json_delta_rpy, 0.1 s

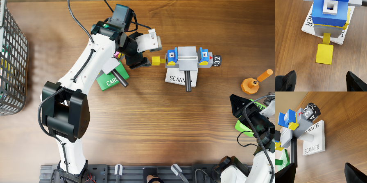R 235 -297 145, 82 30 -48, -17 -68 -71, 62. L 408 7 145, 10 -59 -81, -99 -13 -2, 61. Camera 30 32 906, 30 1 -95, 0 -100 -1

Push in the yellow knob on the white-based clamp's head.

{"right": {"grip": 0.62}, "left": {"position": {"x": 0.4, "y": 0.2, "z": -1.9}, "rotation": {"roll": 0.0, "pitch": 0.2, "yaw": -1.7}}}
